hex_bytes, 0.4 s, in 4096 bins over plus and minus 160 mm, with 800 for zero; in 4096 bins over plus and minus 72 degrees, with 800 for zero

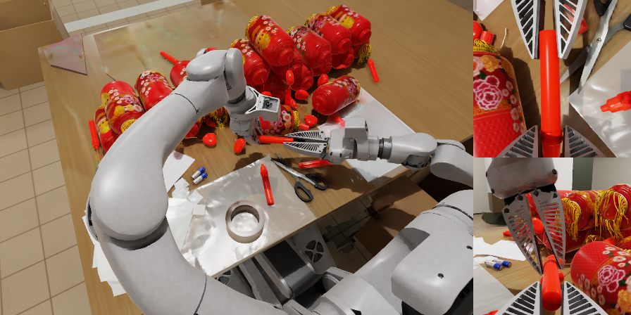R 154 657 533, -95 19 26, 26 0 97, 20. L 61 665 553, 28 93 23, -20 29 -93, 23. Camera 749, 0 81 58, 100 0 0

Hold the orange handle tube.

8087FA7F77FC7FF43BFFF7F67EB7FD8067FE7FFFFF
